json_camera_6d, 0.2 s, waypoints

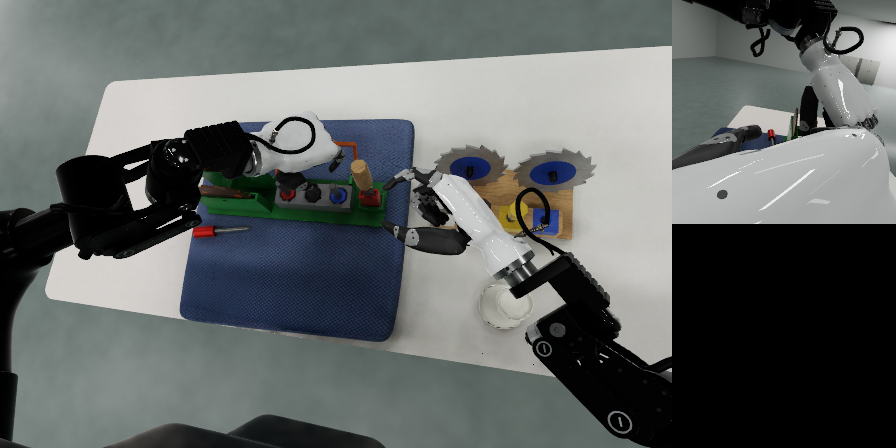R 65 -23 513, -98 -5 17, 6 -100 7, 40, tips -36 116 223, -29 171 204, -40 120 159, -60 125 150, -80 130 142. L -21 -75 636, 36 42 83, 75 -67 2, 29, tips 36 123 223, 32 168 208, 41 123 159, 61 128 151, 82 135 145. Camera 745, -20 -25 -95
{"right": {"position": [0.065, -0.023, 0.513], "rotation": [-0.166, -0.083, -0.983, 0.065, -0.995, 0.073], "gripper": 0.040, "thumb": [-0.036, 0.116, 0.223], "index": [-0.029, 0.171, 0.204], "middle": [-0.040, 0.120, 0.159], "ring": [-0.060, 0.125, 0.150], "little": [-0.080, 0.130, 0.142]}, "left": {"position": [-0.021, -0.075, 0.636], "rotation": [-0.562, -0.613, 0.555, 0.746, -0.666, 0.019], "gripper": 0.029, "thumb": [0.036, 0.123, 0.223], "index": [0.032, 0.168, 0.208], "middle": [0.041, 0.123, 0.159], "ring": [0.061, 0.128, 0.151], "little": [0.082, 0.135, 0.145]}}

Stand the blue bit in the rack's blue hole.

{"right": {"position": [0.066, -0.023, 0.513], "rotation": [-0.179, -0.079, -0.981, 0.057, -0.996, 0.070], "gripper": 0.045, "thumb": [-0.036, 0.118, 0.222], "index": [-0.030, 0.170, 0.204], "middle": [-0.040, 0.120, 0.159], "ring": [-0.060, 0.125, 0.150], "little": [-0.080, 0.130, 0.142]}, "left": {"position": [-0.015, -0.072, 0.640], "rotation": [-0.570, -0.607, 0.555, 0.738, -0.674, 0.021], "gripper": 0.034, "thumb": [0.036, 0.124, 0.223], "index": [0.032, 0.167, 0.208], "middle": [0.041, 0.123, 0.159], "ring": [0.061, 0.128, 0.151], "little": [0.082, 0.135, 0.145]}}
